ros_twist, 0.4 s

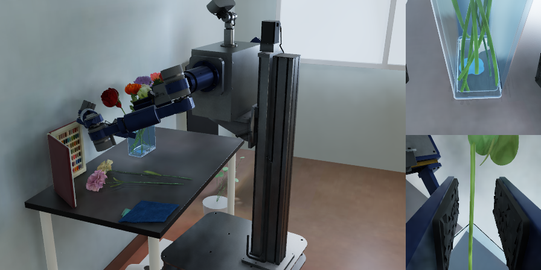R 511 50 258, 79 53 -32, 62 -68 40, 22. L 537 107 131, 5 -89 -46, -100 -5 -1, 85. Base. Camera -801 1591 844, 49 -80 -34, -85 -52 0

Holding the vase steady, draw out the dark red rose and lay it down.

right_twist: {linear: {x: 0.013, y: 0.010, z: -0.005}, angular: {x: 0.00, y: -0.02, z: 0.02}}
right_gripper: {position: 0.022}
left_twist: {linear: {x: 0.000, y: 0.000, z: 0.000}, angular: {x: 0.00, y: 0.00, z: 0.00}}
left_gripper: {position: 0.086}
cmd_vel: {linear: {x: 0.000, y: 0.000}, angular: {z: 0.000}}
